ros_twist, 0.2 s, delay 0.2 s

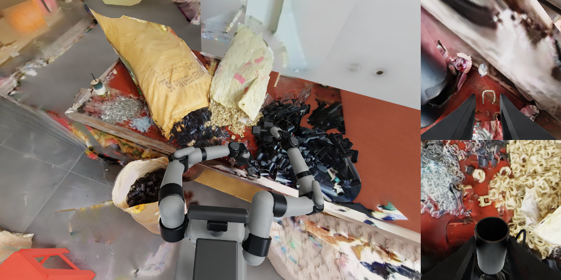R 567 -208 136, 42 52 -75, 87 1 49, 31. L 416 -136 14, 0 -1 -100, -43 90 0, 24. Camera -163 20 1174, 53 3 -85, 7 -100 1

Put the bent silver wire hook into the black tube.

right_twist: {linear: {x: 0.000, y: 0.000, z: 0.000}, angular: {x: 0.00, y: 0.00, z: 0.00}}
right_gripper: {position: 0.025}
left_twist: {linear: {x: 0.002, y: 0.002, z: -0.004}, angular: {x: -0.03, y: -0.02, z: 0.00}}
left_gripper: {position: 0.020}
